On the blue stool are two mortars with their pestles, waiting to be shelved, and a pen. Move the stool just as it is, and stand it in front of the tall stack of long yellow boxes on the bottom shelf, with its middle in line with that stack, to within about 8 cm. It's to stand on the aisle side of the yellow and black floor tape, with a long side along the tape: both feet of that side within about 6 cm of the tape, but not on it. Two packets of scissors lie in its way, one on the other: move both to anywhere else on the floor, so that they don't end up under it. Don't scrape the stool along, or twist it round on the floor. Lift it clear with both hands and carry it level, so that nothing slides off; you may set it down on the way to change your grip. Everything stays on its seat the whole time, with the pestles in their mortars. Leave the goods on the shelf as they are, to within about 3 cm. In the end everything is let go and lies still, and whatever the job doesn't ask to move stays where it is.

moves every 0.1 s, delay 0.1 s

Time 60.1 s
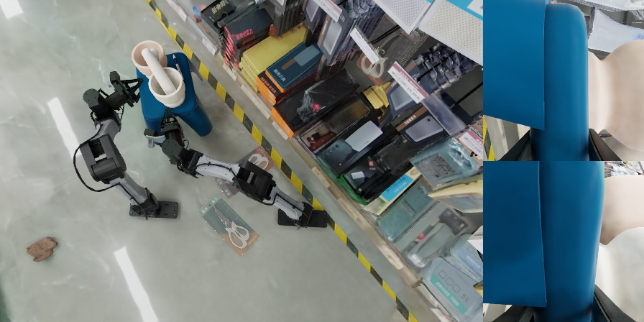C575 R425761370475497597498400497035 L395760400579501561502400498035

R501502498499497502490 L501504500501496501490
R502500497499495501490 L501503499501495501490
R505498495499494501490 L501502497500493501490
R507494493499492500490 L502498495500491500490
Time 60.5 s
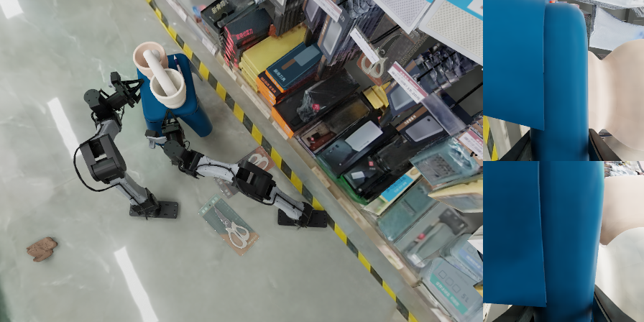C575 R425763369475496597500400496035 L395762400579501561504400498035

R511489492499490500490 L504493492500489500490
R514482491499489499490 L506487491500487499490
R516479490499488499490 L507483491501487499490
R516480490499488499490 L507484491501486499490
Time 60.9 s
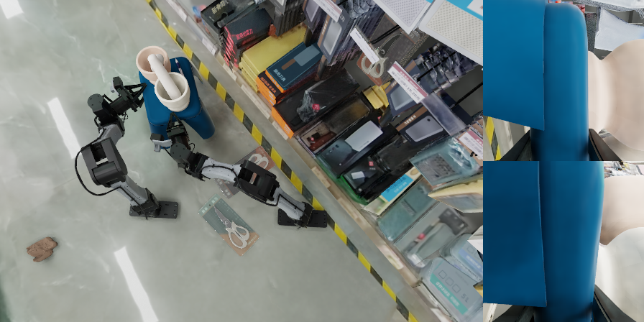C575 R430764367469496595501400496035 L398762396576502565505400498035

R516482490499487498490 L507487491501486498490
R516484490499487498490 L507489491501485498490
R517486490499486498490 L507490491501484499490
R517486489500486499490 L507490491501484499490
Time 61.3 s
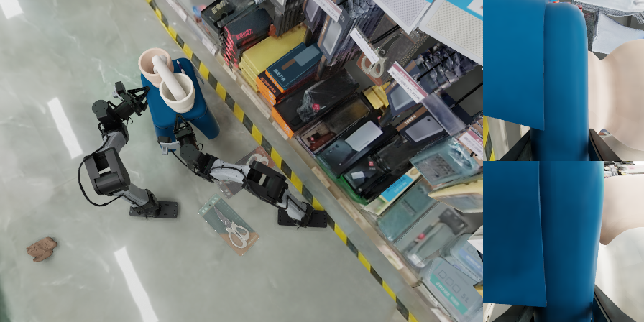C575 R436763364463497593501400498035 L402761391571503570505400500035

R518486488500486499490 L507489490502483499490
R518487487501485498490 L506490490502483499490
R518488487501485498490 L506492489502482499490
R519489487501484498490 L506493489503482499490
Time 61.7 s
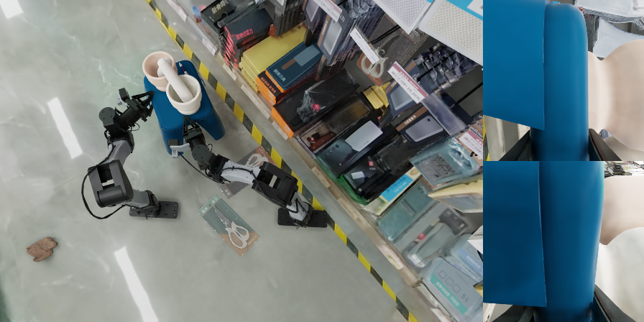C575 R443762362455498589502400499035 L407761385564505576506400501035

R518489486501485498490 L505493488503482499490
R518490486502485498490 L505493488504483498490
R517489487503486498490 L505492489504483499490
R517488488504486498490 L504491490505484499490
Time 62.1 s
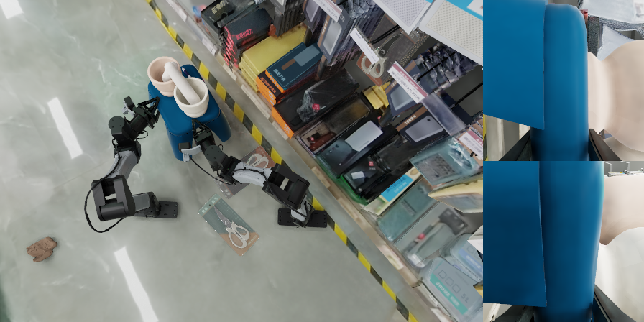C575 R450764359447500585503400502035 L412762379556507582506400504035

R516488488504487498490 L504490490506485499490
R516488488505487498490 L504490490507486499490
R515488489505488498490 L504489490507487499490
R514487491506489498490 L504488491508488499490
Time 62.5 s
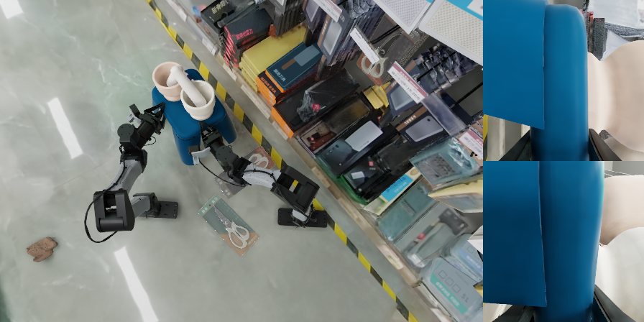C575 R456765357441502581503400504035 L417765374550509586507400507035

R512485492507491498490 L503486492509490499490
R512484493508492498490 L503485493509492499490
R511485494508493498490 L503486494510493500490
R510487495508494498490 L504487494510495500490
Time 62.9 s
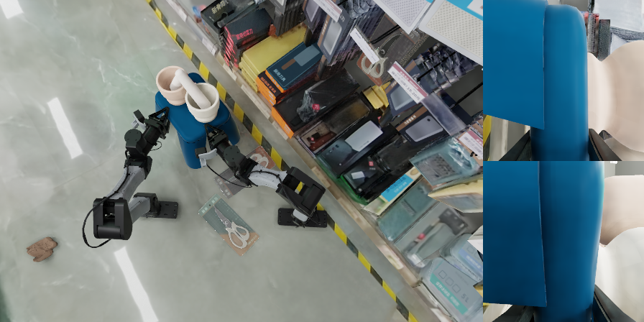C575 R460767356437503578503400506035 L420766371545511588507401509035

R508491497508495498490 L503491495510496500490
R507495498509496498490 L503494496511497500490
R506499499509497498490 L502500497511498499490
R505504500508497498490 L502505498510499500490
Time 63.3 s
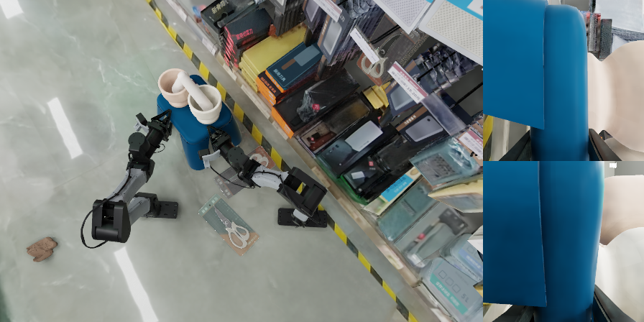C575 R462769354436502577503400505035 L422768369544510589506400508035

R504508502507498499490 L501509500509499500490
R503510502506498500490 L500511501508499501490
R502508502505498500490 L499510500507499501490
R502509502503498500490 L499511499505499501490
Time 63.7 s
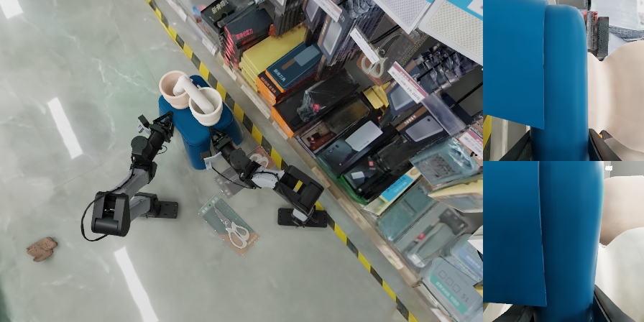C575 R463772355436499577502400500035 L422771370544505589505400503035

R502509501502498500490 L498512499504499501490
R501511501 L498513499503499501490
R501509501 L498512498503499501490
R501511501 L498514498
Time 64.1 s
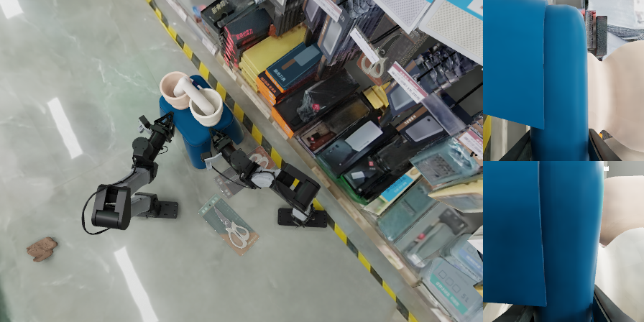C575 R463773355436498577502400498035 L422772370545503589505400501035

R501512500 L498516497
R501511500 L498515497
R501511500499497501490 L498515497
R501511500498497501490 L498515497
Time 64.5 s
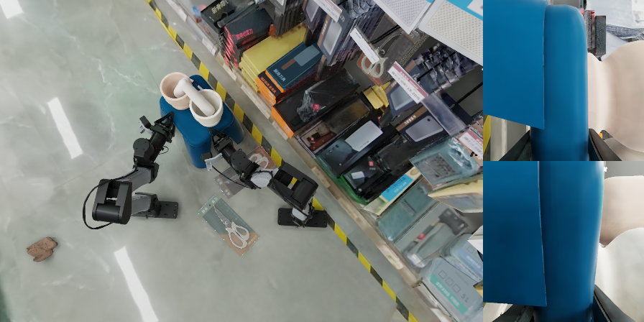C575 R463774355436497577501400497035 L423773370545501589504400499035

R501511500498497501490 L498514497
R501510500498497501490 L498514496
R501510500497497501490 L498514496499498502490
R501510499497497501490 L498514496499498502490
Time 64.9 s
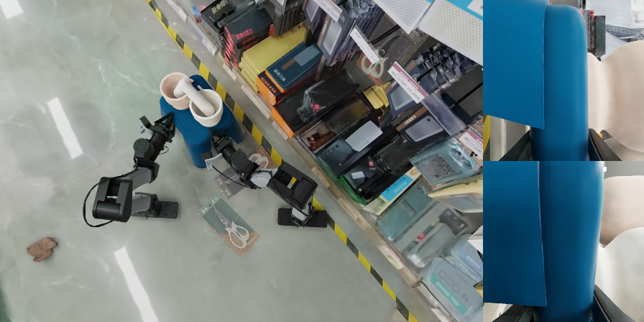C575 R463775355436497577501400496035 L423773370545501589504400499035

R501510500497497501490 L497514496499498502490
R501509500497497501490 L498513497499498503490
R501509500497498501490 L498512498499499503490
R500509499497497501490 L498511498498499503490
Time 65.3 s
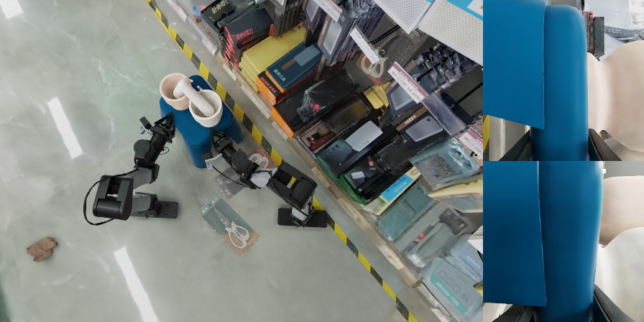C575 R463775355435496576501400495035 L422774370544499590503400497035

R500508499497498501490 L498511498498499503490
R500508499497499501490 L500511498497500504490
R500508499496499500490 L500511498497500504490
R500508499496500500490 L500511499497501503490
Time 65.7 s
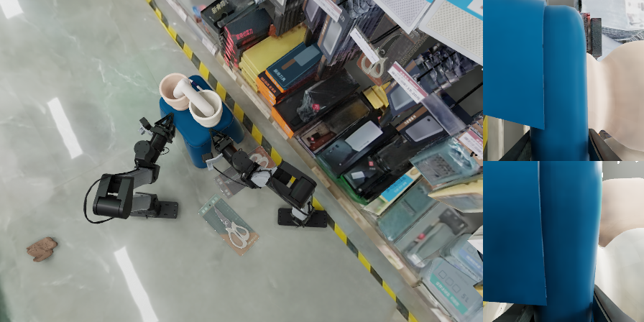C575 R463775355434495575502400495035 L422774370543498590503400496035

R501508500496500500490 L500511499497501503490
R501508500496501500490 L501511498497501503490
R501508500496501500490 L501511498497501503490
R501508500496501500490 L501511498497501503490
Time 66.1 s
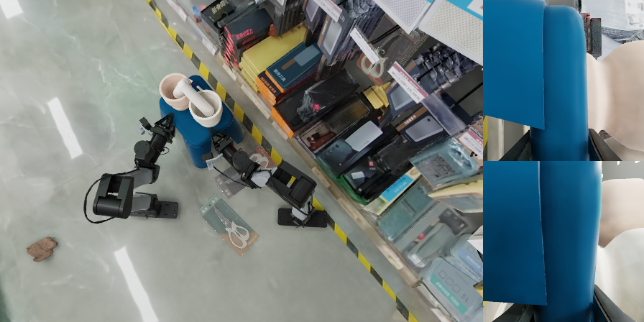C575 R463775355434495575502400495035 L422774370543498590503400496035

R501508501496501500490 L501511498497501503490
R501507501496501500490 L501511498497501503490
R501507500496501500490 L501511498497501503490
R501507501496501500540 L501511498497501503539
R501507501497501500540 L501511498497501503539
R501507501498501498533 L501510499496501501532
R502510503501503492500 L501515501490501495500
R502510503502503491500 L501517501487501493500
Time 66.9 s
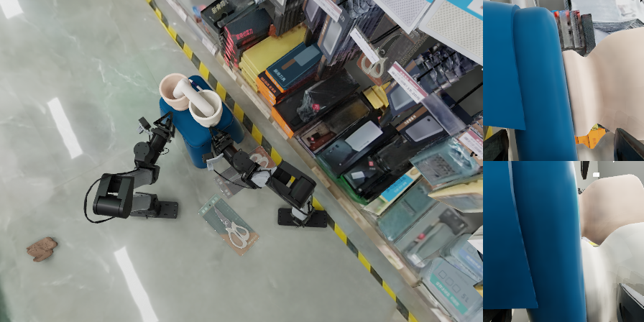C575 R462774354433493574510401500074 L422772369543494590513402488073

R502510503502503491500 L501517501487501492500
R502510503502502491500 L501516501488501492500
R503509500502502491500 L504513495489506493500
R505506497502502493500 L508512490490511494500
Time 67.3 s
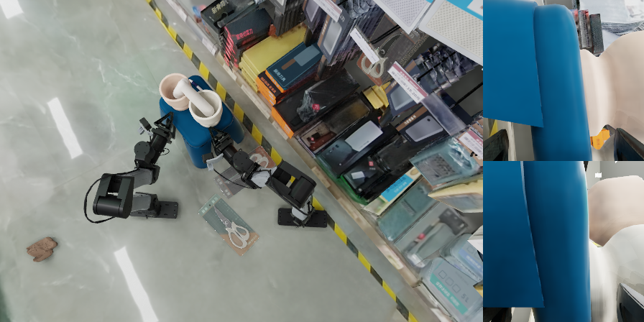C575 R462775354433495574506400499074 L422775369544500590511401494073

R508502494501502496500 L507507485492514495500
R511498490 L507502480495516496500
R512491488 L503499477496516496500
R514484487503502501500 L502499476496516496500
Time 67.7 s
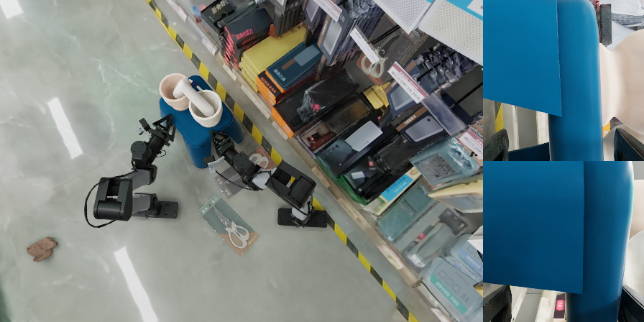C575 R464780352432500574501400500074 L421776366552502585509400497073

R514483486503502502500 L500499478497515497500
R514483487503502502500 L500499479497514497500
R513482489503502502500 L499499482497511497500
R513481490503502503500 L499498485497509497500
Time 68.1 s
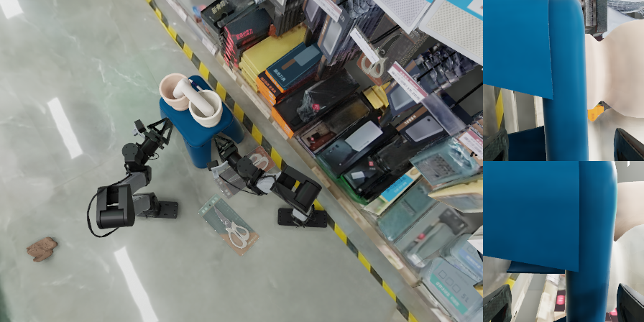C575 R468779347432501573500400501074 L417774362559501581508400496073

R510482493503502503500 L498498489498506497500
R508485495503502502500 L496499493498503497500
R506486498503502502500 L499500495497502497500
R506486499503502502500 L502501496497502497500
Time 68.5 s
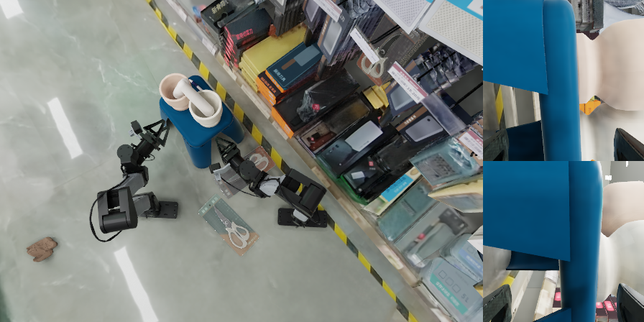C575 R469778345432500574500400500074 L415773361560501580508400495073

R505485499503502502500 L504501495497502497500
R504485500503502502500 L503501496497502497500
R504485500503502502500 L504501496497502497500
R504486500503502502500 L503501496497502497500
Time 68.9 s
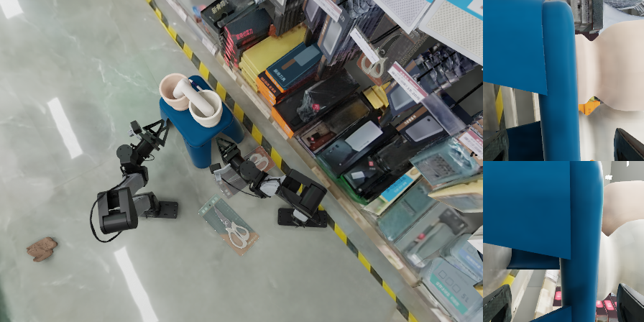C575 R470778345433500574500400500074 L415773361560501580507400495073

R503487500503502502500 L503501496498502498500
R502493500 L502501497
R501498500 L502502498
hold
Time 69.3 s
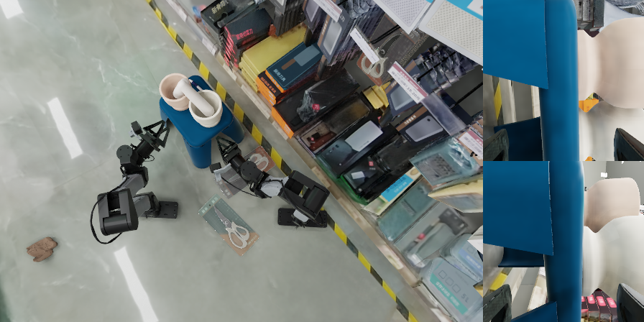C575 R470775345434497575501400498074 L415774360561501579505400497073

hold
hold
hold
hold
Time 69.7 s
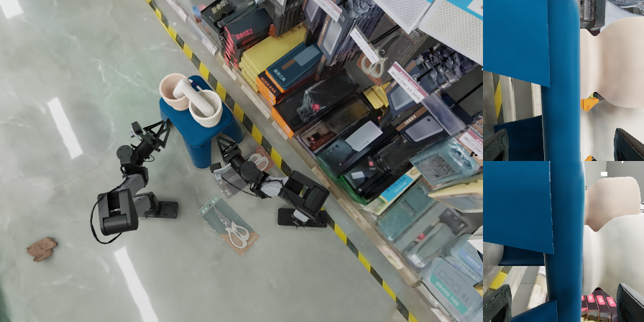C575 R470775345434497575501400498074 L415774360561501579505400498073

hold
hold
hold
hold
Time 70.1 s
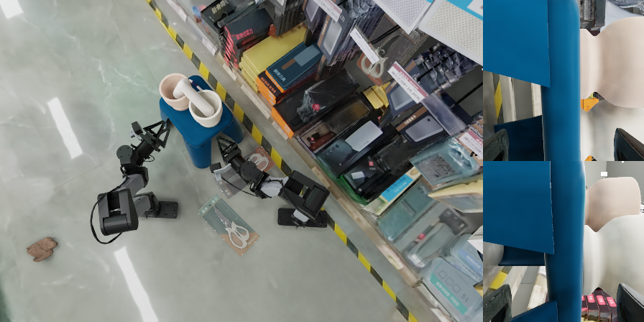C575 R470775345434498575501400498074 L415774360561501579505400498073

hold
hold
hold
hold
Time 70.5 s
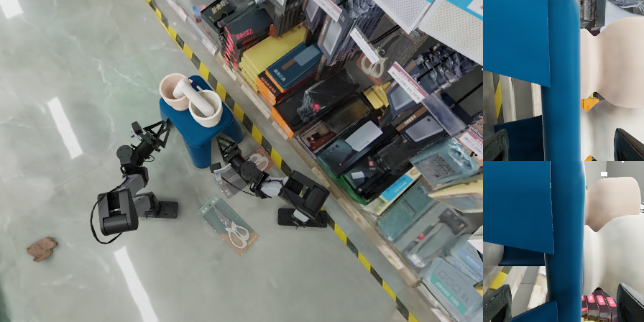C575 R470775345434498575501400498074 L415774360561501579505400498073

hold
hold
hold
hold
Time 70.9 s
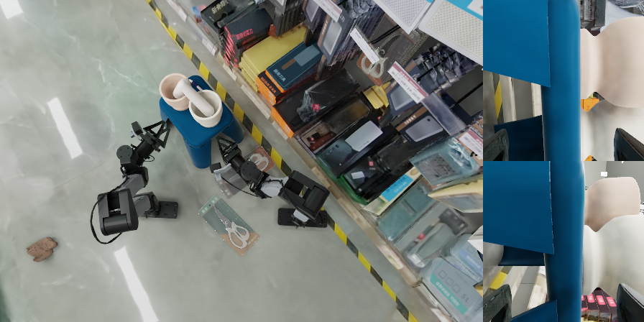C575 R470775345434497575501400498074 L415774360561501579505400498073

done
